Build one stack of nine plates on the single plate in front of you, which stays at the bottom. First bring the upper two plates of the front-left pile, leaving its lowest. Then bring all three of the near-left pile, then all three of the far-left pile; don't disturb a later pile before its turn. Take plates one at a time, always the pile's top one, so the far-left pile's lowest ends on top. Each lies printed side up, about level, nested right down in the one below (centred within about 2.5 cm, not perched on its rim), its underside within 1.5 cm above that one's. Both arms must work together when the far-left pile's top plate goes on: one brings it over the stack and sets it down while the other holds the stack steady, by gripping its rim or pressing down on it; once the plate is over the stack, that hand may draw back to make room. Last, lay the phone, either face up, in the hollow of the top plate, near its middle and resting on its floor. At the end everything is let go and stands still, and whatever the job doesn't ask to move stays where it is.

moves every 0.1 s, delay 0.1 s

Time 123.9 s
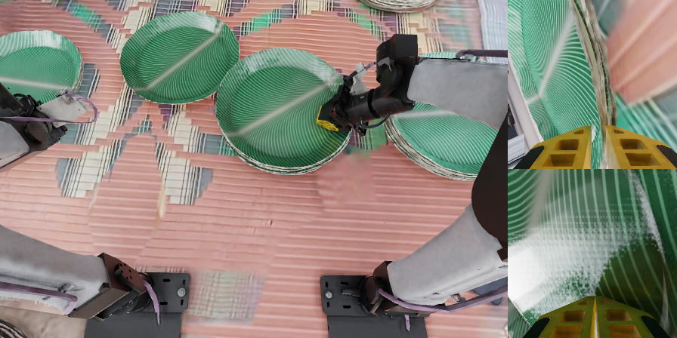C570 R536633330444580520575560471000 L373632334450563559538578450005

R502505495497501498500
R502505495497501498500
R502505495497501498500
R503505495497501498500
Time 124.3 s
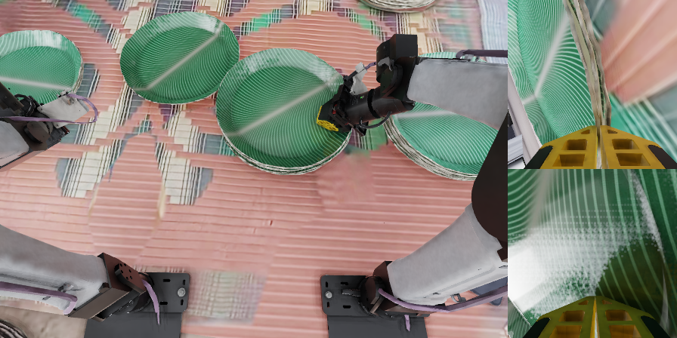C570 R536633330444580520575560470000 L373632334450564559539577449001

R503505495497501498500
R502505495497501498500
R502505495497501498500
R502505495497501498500
R503505495497500498500 L500494500
R503505495497500498500 L500489500
R502505495497501498500 L500489500
R502505495497501499500 L500489500
R502505495 L500489500
R502505495 L500490500
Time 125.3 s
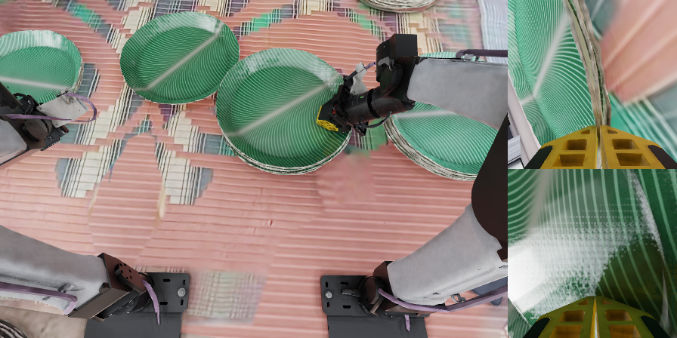C570 R536633330444580520575560470000 L373632334451565558540576448001

R502505495 L500489501
R502505495 L499489501
R502505495 L499490501
R502505495 L499491502
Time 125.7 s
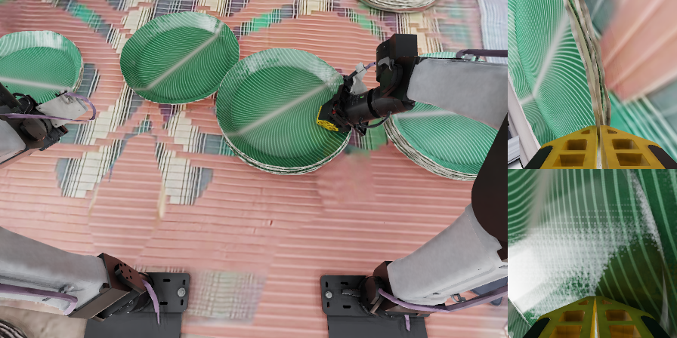C570 R536633330444580520575560470000 L373631333451566557540575448001

R502505495 L498493503502500502500
R502505495 L498494503502500502500
R502505495 L498494503502500502500
R502505495 L498495503502500502500
R502505495 L498495503
R502505495 L498495503
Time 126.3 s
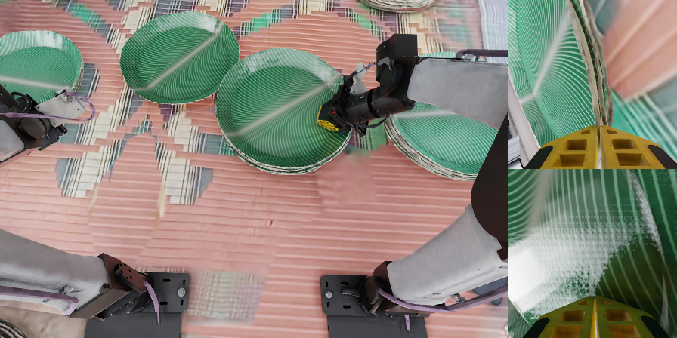C570 R536633330444580520575560470000 L373630334451565558540576449001

R502505495 L498496502
R502505495 L499497501
R502505495
R502505495
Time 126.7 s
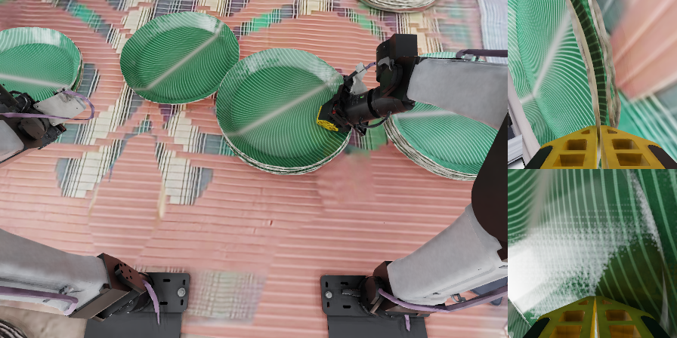C570 R536633330444580520575560470000 L373629334450564559539577449001

R502505495
R502505495
R502505495
R502505495
R502505495
R502505495 L501491499
R502505495 L501480499
R502505495 L505464499
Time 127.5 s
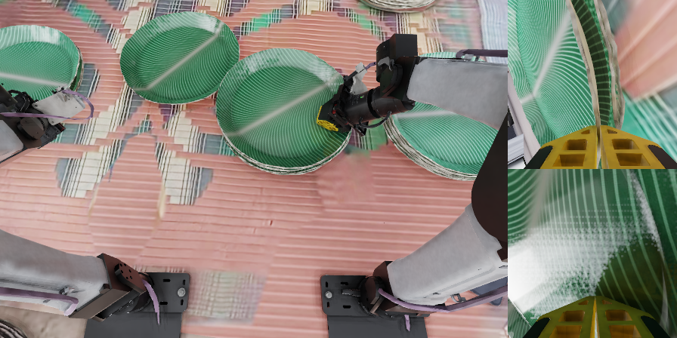C570 R536633330444580520575559470000 L373627334450563559539577450001

R502505495 L507453499500502499500
R502505495 L528456493499507497500
R502505495 L549467487497512494500
R502505495 L575488482495519491500
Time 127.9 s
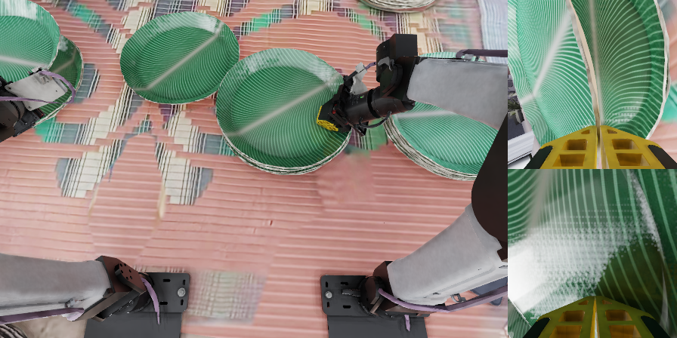C570 R536633330444580520575559470000 L377608334450558564534582453001

R502505495 L590508477493523488500
R502505495 L596523473491525487500
R502505495 L596524473491525487500
R502505495 L594519474493525488500
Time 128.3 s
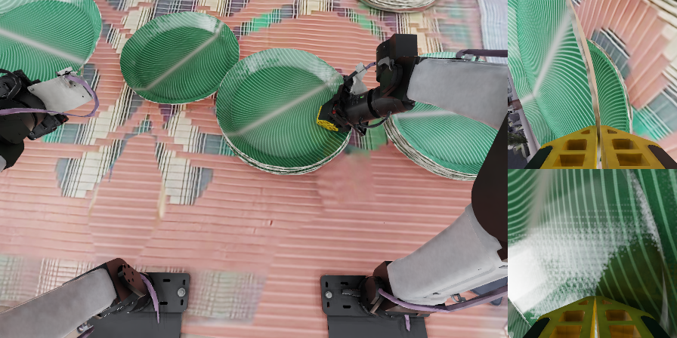C570 R536633330444580520575559470000 L409604327474561575525579444001

R502505495 L594515474494525489500
R502505495 L592514473494523488500
R502505495 L591515473493522488500
R502505495 L588516472493521488500
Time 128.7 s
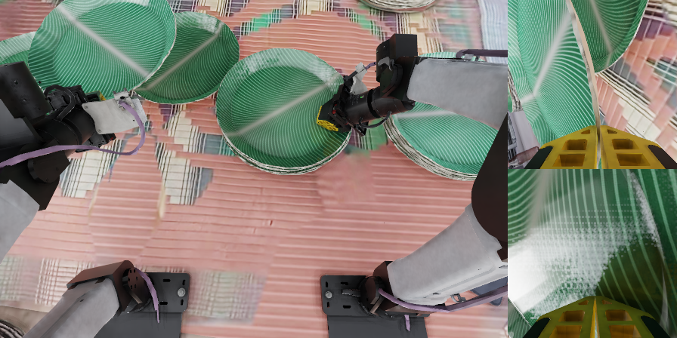C570 R536633330444580520575559470000 L436603322497561579514579440001

R502505495 L587517471492521489500
R502505495 L584517471492519490500
R502505495 L581515473492518491500
R502505495 L571514476493515493500
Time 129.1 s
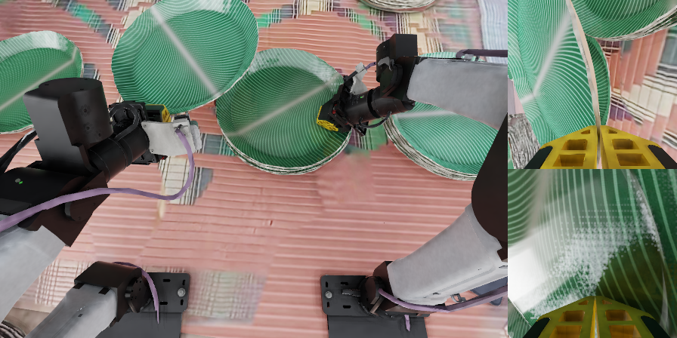C570 R536633330444580520575559470000 L468603313527561575503577436001

R502505495 L562514480493512494500
R502505495 L551514486495509495500
R502505495 L544513490496507496500
R502505495 L533509495497504496500
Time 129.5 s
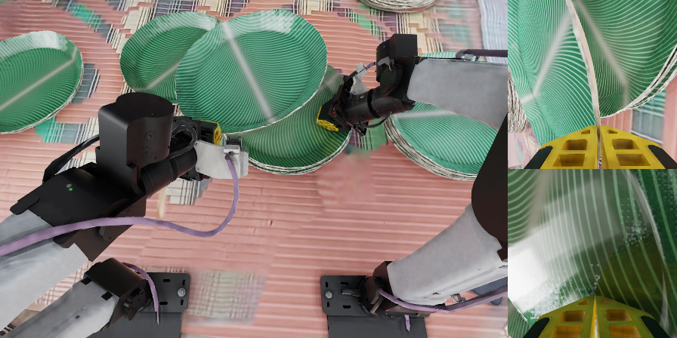C570 R536633330444580520575559470000 L488605306542562566495575434001

R502505495 L525508497498503497500
R502505495 L514506500
R502505495 L506505502
R502505495 L502505503498498499500
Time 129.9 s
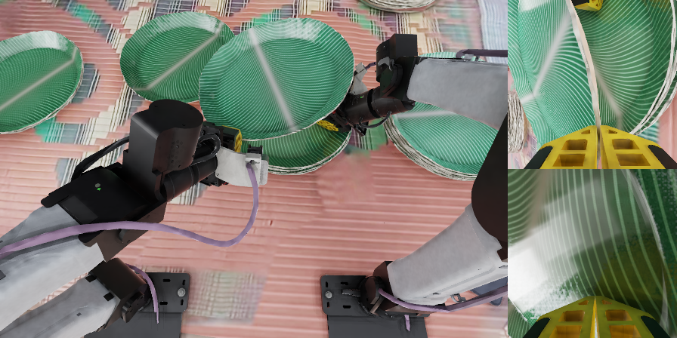C570 R536633330444580520575559470000 L494605305547561564494575434001

R502505495 L501506502498498500500
R502505495 L501507501498498500500
R502505495 L500507501497498500500
R502505495 L500507501
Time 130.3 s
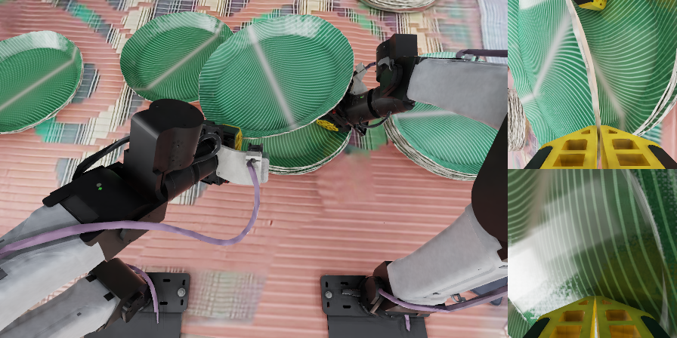C570 R536633330444580520575559470000 L494605305546561565495575434001

R502505495 L500505500
R502505495 L500503500
R502505495
R502505495
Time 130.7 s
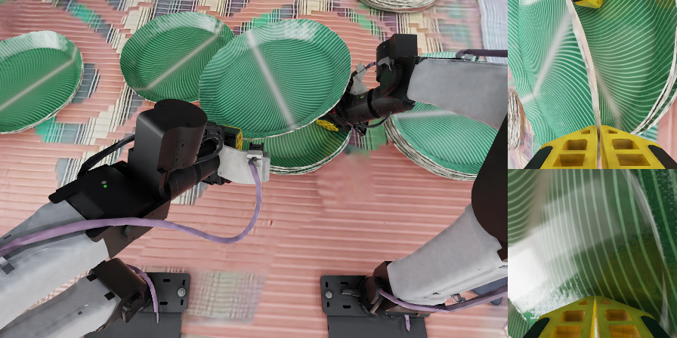C570 R536633330444580520575559470000 L494606305546562564496573432001

R502505495
R502505495
R502493500499500498500
R502482505501500498500
R508472504
R510462502503500501500
